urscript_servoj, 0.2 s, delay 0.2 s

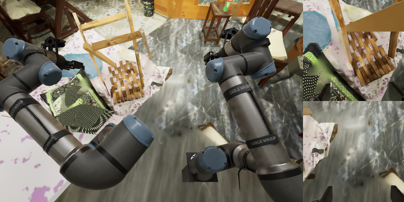R joints -75 -65 -107 -75 90 21, 426 -332 408, 38 10 -92, -8 -99 -14, 88. L joints -37 -60 -111 -89 58 54, 409 385 398, 52 -20 -83, -13 -98 16, 88. Camera -169 -28 1008, 53 2 -85, 2 -100 -1
servoj([-1.3173, -1.1320, -1.8644, -1.3153, 1.5709, 0.3598]) # right
rq_move(0) # right
servoj([-0.6531, -1.0391, -1.9407, -1.5529, 1.0071, 0.9476]) # left
rq_move(0) # left

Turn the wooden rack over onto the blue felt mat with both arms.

servoj([-1.3277, -1.2266, -1.8258, -1.2994, 1.6334, 0.4009]) # right
servoj([-0.6240, -1.1001, -1.9367, -1.5925, 0.9277, 1.0511]) # left
